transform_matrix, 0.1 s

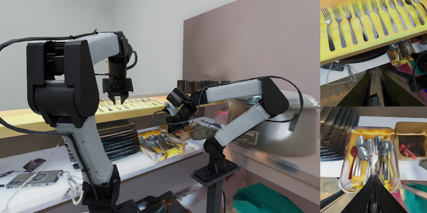R 224 -160 123, 68 3 -73, 5 -100 1, 7. L 231 91 292, 59 -17 -79, -28 -96 0, 24. Camera -401 311 400, 82 -54 -20, -55 -83 0
right matrix: 0.733 0.053 0.678 0.224 0.049 -0.998 0.026 -0.160 0.678 0.014 -0.735 0.123; gripper: 0.007
left matrix: 0.761 -0.277 0.586 0.231 -0.219 -0.961 -0.170 0.091 0.611 0.001 -0.792 0.292; gripper: 0.024

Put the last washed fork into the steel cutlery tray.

right matrix: 0.663 0.002 0.749 0.253 0.005 -1.000 -0.002 -0.146 0.749 0.005 -0.663 0.099; gripper: 0.000
left matrix: 0.761 -0.278 0.586 0.231 -0.219 -0.961 -0.172 0.091 0.610 0.003 -0.792 0.292; gripper: 0.025
